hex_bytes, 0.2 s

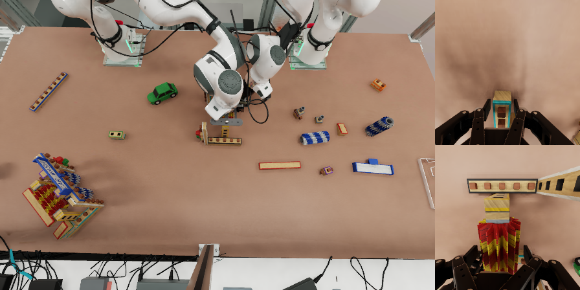R 40 830 442, 0 97 24, -100 0 3, 88. L 101 918 549, -32 95 2, -3 1 -100, 50. Camera 935, 0 95 32, 100 0 0

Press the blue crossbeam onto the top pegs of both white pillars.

7FE8136808018018060007F87F36888008008006D6
